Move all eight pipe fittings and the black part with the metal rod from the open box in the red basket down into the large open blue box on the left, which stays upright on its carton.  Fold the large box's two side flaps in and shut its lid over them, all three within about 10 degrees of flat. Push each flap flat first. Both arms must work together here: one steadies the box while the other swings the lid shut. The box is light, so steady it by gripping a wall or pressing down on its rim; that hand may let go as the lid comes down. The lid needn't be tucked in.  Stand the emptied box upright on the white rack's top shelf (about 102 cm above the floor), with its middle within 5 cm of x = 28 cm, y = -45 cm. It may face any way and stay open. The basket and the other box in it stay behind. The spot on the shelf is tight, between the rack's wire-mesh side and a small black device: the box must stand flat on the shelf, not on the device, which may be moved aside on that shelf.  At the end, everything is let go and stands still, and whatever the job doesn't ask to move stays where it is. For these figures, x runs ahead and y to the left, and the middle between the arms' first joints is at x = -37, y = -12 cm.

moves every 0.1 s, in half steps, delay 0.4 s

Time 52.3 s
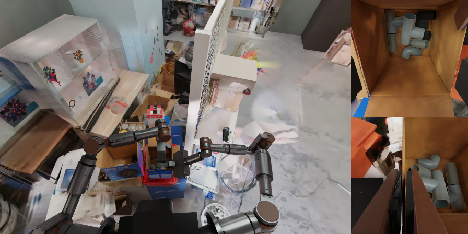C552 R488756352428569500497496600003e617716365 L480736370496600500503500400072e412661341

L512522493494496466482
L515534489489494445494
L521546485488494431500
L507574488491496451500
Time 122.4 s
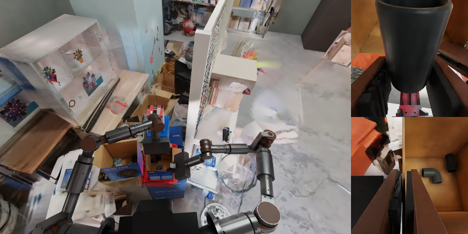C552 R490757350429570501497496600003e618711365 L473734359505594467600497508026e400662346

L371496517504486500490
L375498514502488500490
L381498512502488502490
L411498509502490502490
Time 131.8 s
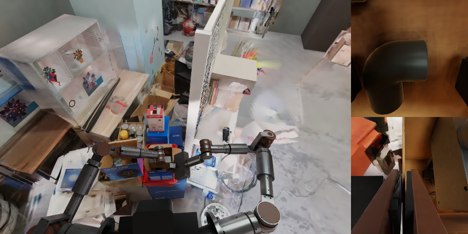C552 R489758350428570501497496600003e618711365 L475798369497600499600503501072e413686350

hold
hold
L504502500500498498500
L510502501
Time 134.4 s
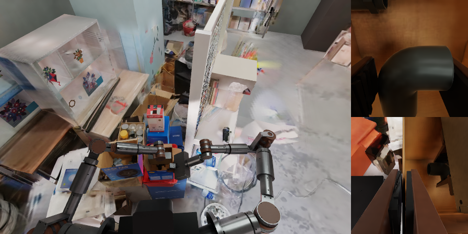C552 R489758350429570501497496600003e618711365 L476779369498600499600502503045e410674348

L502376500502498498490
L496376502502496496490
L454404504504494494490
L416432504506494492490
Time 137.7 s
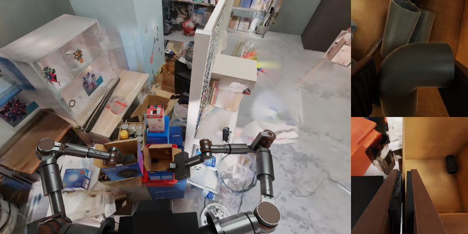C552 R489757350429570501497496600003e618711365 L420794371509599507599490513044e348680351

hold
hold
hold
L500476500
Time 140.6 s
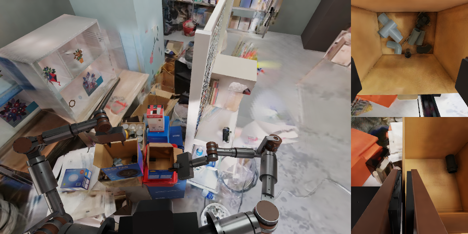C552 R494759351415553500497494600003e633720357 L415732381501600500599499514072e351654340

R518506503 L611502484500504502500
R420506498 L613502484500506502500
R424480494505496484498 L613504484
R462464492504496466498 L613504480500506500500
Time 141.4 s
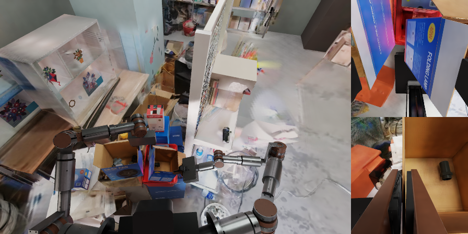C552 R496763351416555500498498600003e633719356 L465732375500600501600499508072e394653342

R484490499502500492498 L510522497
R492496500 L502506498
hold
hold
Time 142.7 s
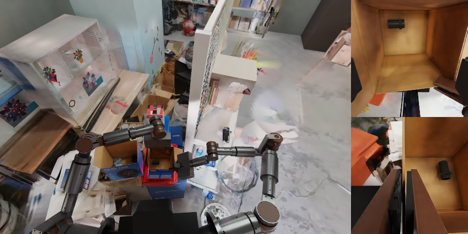C552 R494759352415553500496495600003e633717357 L477731373499600500600501505072e408655340

R514508501 L500498500
R434506497 L500504500
R436482493503496482498 L500512500
R462464494504496464498 L500520500
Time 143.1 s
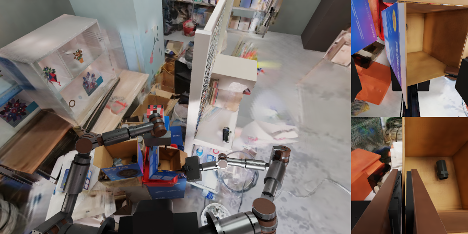C552 R507765352408538499498496600003e645727348 L477728373499600500600501505072e408654339

R466454504510498462498 L498526500
R464460502506498462498e405428553 L498528500
R468470500505498472498e416450538 L500532500
R470478498503498480498 L500534500
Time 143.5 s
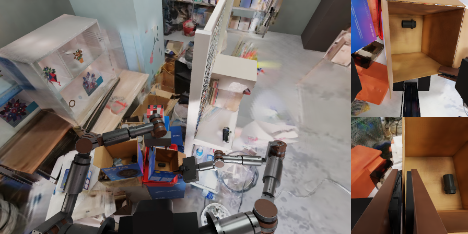C552 R497764351414552499498499600003e636719355 L478730372499600500600501504072e408654339

R482488497501498490498 L498520500
R494496498 L498504500
hold
hold
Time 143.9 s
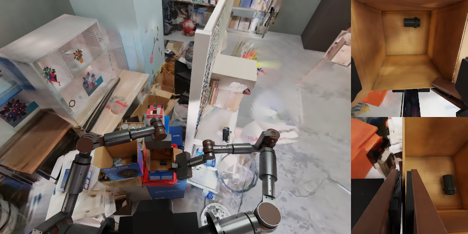C552 R491759351429571500497497600003e621705364 L478737372499600500600501504072e408656340

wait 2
L500526508516500501500
L497552514530500502500
L489584515534500504500
L489608517536500506500
L490610507518500505500
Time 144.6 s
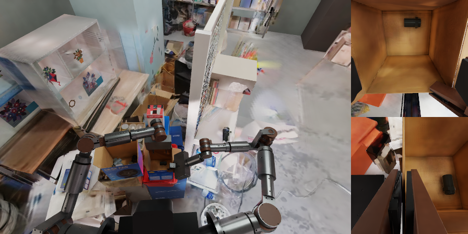C552 R490758351429571500496497600003e618703366 L478741374499600508600500505072e408656340

L490606499
L494588498
L494568498
L500566496500502496500e501542520
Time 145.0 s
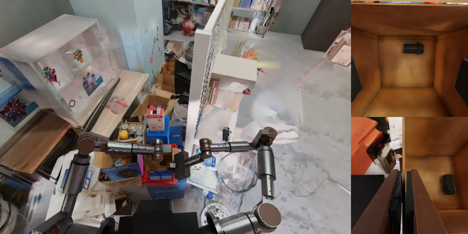C552 R490758351429571500496497600003e618703366 L477760376497596526600502505072e410656339

L506570494500504492500e495544524
L507564490498504492500
L504554492500502492500
L502528496
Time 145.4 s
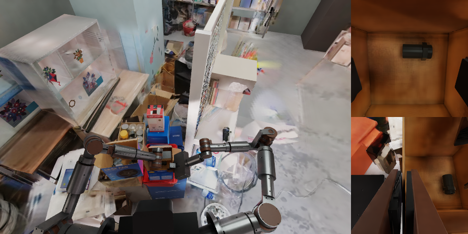C552 R490758351429571500496497600003e618703366 L477777376499596527600500505072e414663342

L498506500e496510506
Le496508506
hold
hold
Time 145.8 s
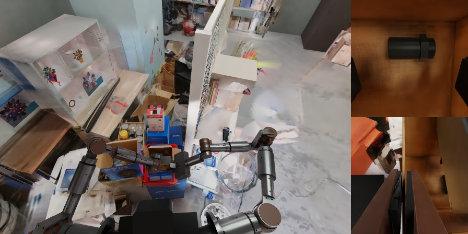C552 R490758351429571500496497600003e618703366 L478788374504596527600494504072e414669345

hold
L500514508
L499526514502500500500
L497532512
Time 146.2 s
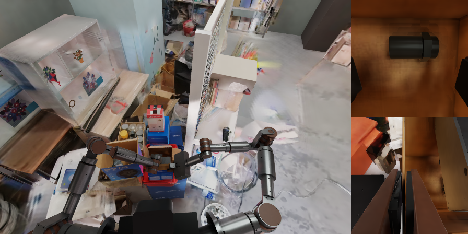C552 R490758351429571500496497600003e618703366 L478788374505596527600494503072e414671346

L497530510
L498528506e493534514
L498528506e491536516
L500518500500500500460
L498506500500500500460
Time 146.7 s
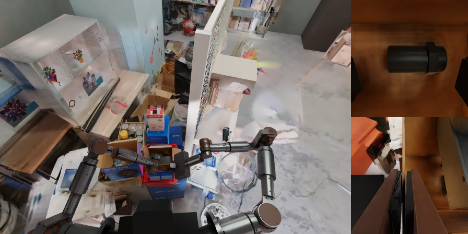C552 R490758351429571500496497600003e618703366 L477794378505596528600494503072e414675347

L500500500500500500460
L500500500500500500460
L500500500500500500460
hold
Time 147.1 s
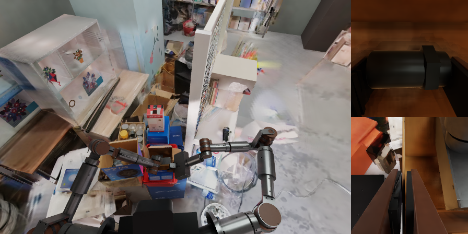C552 R490758351429571500496497600003e618703366 L478797378505596528600494503052e414679348

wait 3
L500478494
L501458488
L503444488
L501440488498500502490
L496426494496498506490e482472497
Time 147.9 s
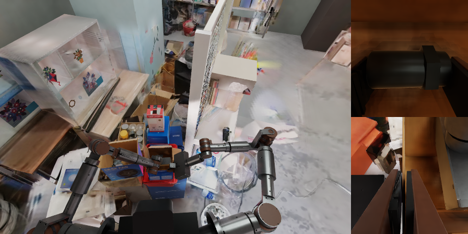C552 R490758351429571500496497600003e618703366 L477796377504596528600495503052e413677348

L492414498496496508490e480470495
L500398502
L504388500498498502490
L506380502
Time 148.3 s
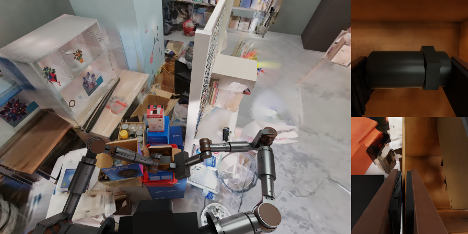C552 R490758351429571500496497600003e618703366 L476783375501596527600498504052e411670346

L508376500
L502374500498500496490
L498374498494498494490
L458400496490496493490
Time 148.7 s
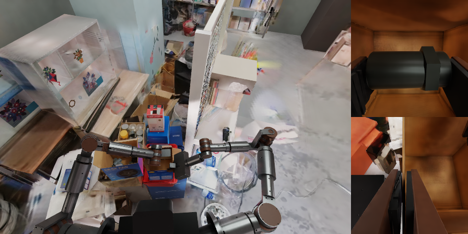C552 R490758351429571500496497600003e618703366 L476759375498597525600501505052e406660343

L418432492488498493490
L392466490488496493490
L380490490490496493490
L376498490490496493490
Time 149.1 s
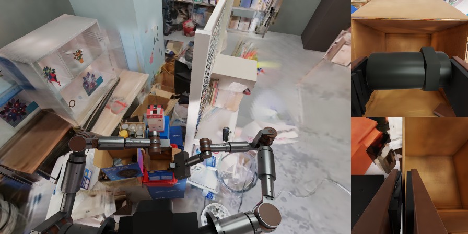C552 R490758351429571500496497600003e618703366 L473734374501598521600498506052e396651340

L374498489490496493490
L378498492490496493490
L384498490490496493490e383514474
L414498492492498496490e417510474
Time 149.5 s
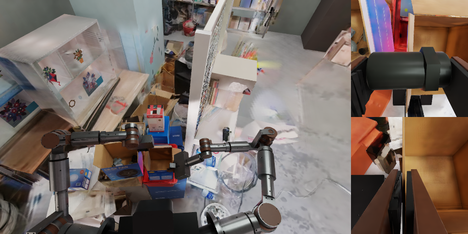C552 R490758351429571500496497600003e618703366 L448730372505599512599494509052e371649340

L440498497494498498490
L470500498
L494500500
hold
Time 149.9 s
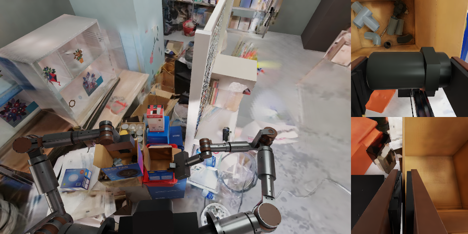C552 R490758351429571500496497600003e618703366 L424729370508600506599491511052e348652337

hold
L500526500
L500552498
L498586496
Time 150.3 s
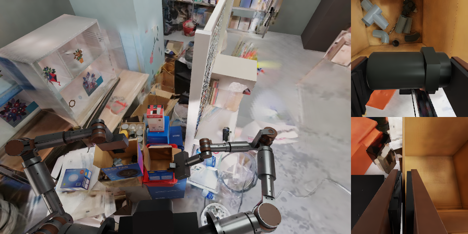C552 R490758351429571500496497600003e618703366 L420730370509600504599491512052e343654336

L498610498
L496620496
L498622498
L498624496
L496624496
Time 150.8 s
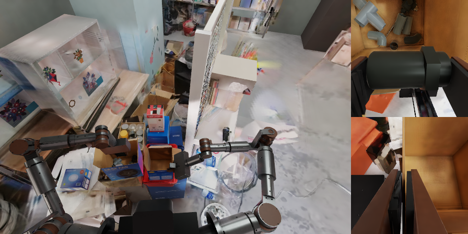C552 R490758351429571500496497600003e618703366 L421746369509599505599491511052e343660340

L496618496
L496614496
L496588496
L496562496
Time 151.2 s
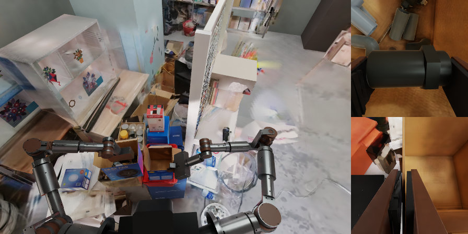C552 R490758351429571500496497600003e618703366 L421773370509599505599490512052e344672346

L500546498
L498538498
L498520498500500500514
L500506498500500500514e494514500
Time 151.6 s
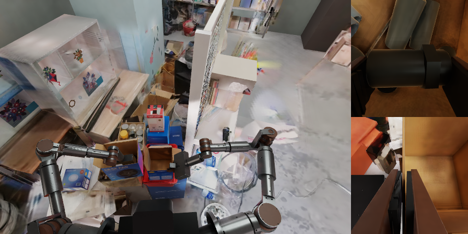C552 R490758351429571500496497600003e618703366 L420793369509600504599491512052e347683351

L500500500500500500508e496510500
hold
hold
hold
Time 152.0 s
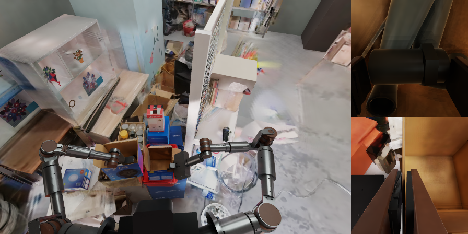C552 R490758351429571500496497600003e618703366 L420797369509600504599491511067e347686352

L500478500
L500454500
L502422502
L502398502
L502388504
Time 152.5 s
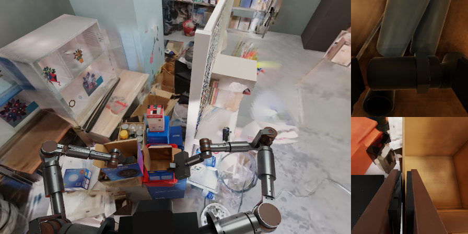C552 R490758351429571500496497600003e618703366 L420795369509600504599491512067e347684351

L502386504
L502384504502500500506
L504382504502500502506
L493386514498500504500
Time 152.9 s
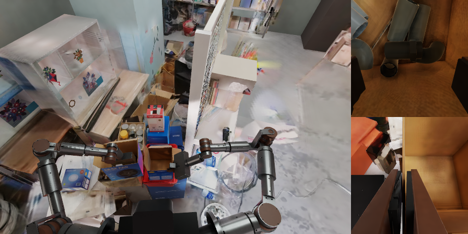C552 R490758351429571500496497600003e618703366 L420776368508600503599491511067e344674347

L485388525498500506500e505460480
L474408543498498506500
L463426558498500504500
L468450546498500504500
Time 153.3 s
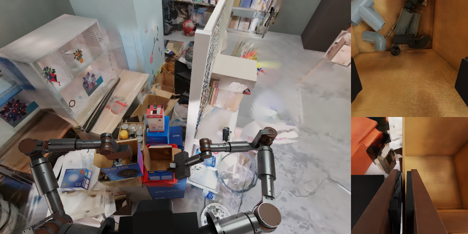C552 R490758351429571500496497600003e618703366 L419751370506600503599494511072e343663342

L476466533
L489484515
L498496504
hold
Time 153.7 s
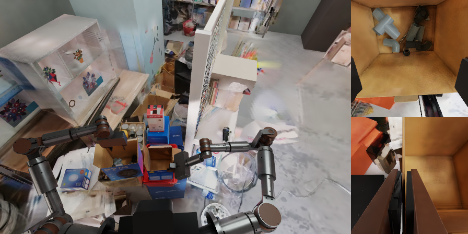C552 R490758351429571500496497600003e618703366 L412734380502600501599498512072e344658339

hold
R526492497500494500498 L526500499498498500460
R552484495500488500498 L550500501500498500460
R584474494500480500498 L580500502500500500460
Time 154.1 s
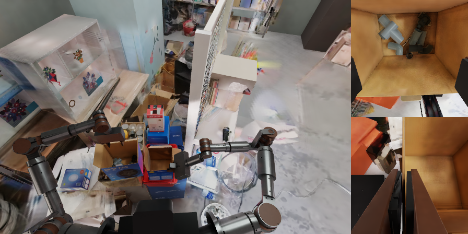C552 R490758351429571500496497600003e620703365 L411732382502600501599498512072e346657340

R608466494502474498498 L604500501500498500469
R616464496500474498498 L614502500500498502486
R618462494500472500498 L618502500
R618462494500472500498 L596528501500498500500
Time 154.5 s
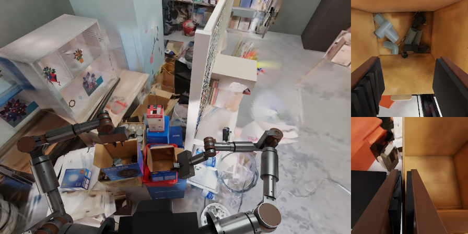C552 R500754349430571492485496599003e629702361 L420732382501600500599498513020e354656342

R620464494500472498498e575506438 L572554502
R621462492500472500498e565504441 L510546495
R618460494500474500498 L458526492
R618462494500474500498 L442516493
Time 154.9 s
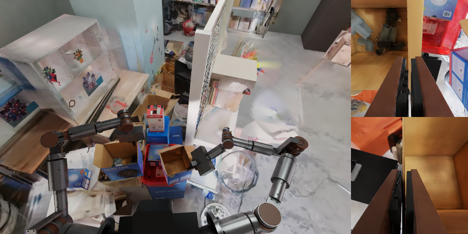C552 R527746346434572477462495592003e649701349 L445734382502600501599498514002e372655345

R619462492500472500498 L438512491e444492491
R616462494500476498498 L446524491e450498493
R616462494502482498498 L454540494
R616462496502504500498 L470540496
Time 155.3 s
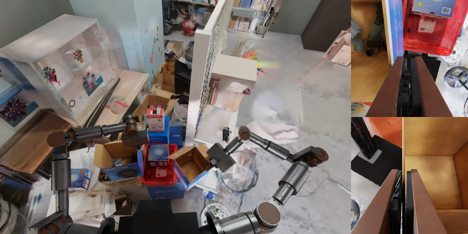C552 R557737343443572460439496579003e663700335 L440742380501600500599499515002e371658347

R616462498500524500498e560484391 L480534497
R614460512500550500498 L480494497
R607460528502570500498 L474458495
R566466570500570500498 L446444493
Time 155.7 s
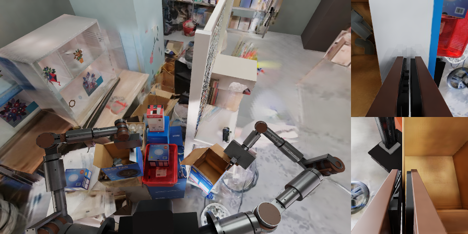C552 R579730342447573456433496574003e671697321 L432749380502600500599498515002e363658346

R522474611500564500498 L418442490
R492482620502552500498 L399462487
R476486621502544500498 L385484482
R472490621500540500498 L379492480
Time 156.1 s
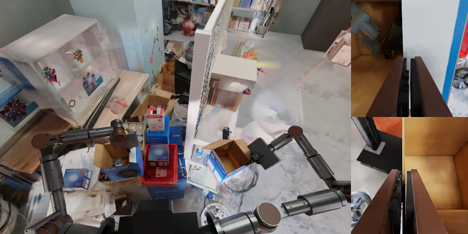C552 R600721350433573484473496596003e680693301 L424744378501600500599499515002e354658343

R472490621500540500498 L381492484
R462490610500536500498 L381492484e407524441
R453492600500528500498 L381492482e409530435
R442496577500516500498 L395508484
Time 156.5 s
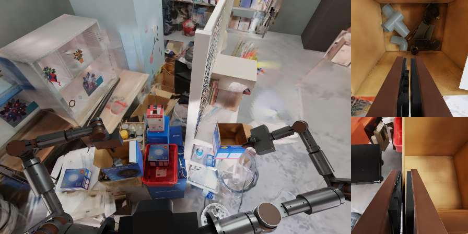C552 R596718377432573510510495599003e678694307 L401738374501600500599499515002e334659334

R431498558500506500498 L409528485
R425502550e452528580 L464538494
R421504546e448530577 L520542503
R444524531 L544512504
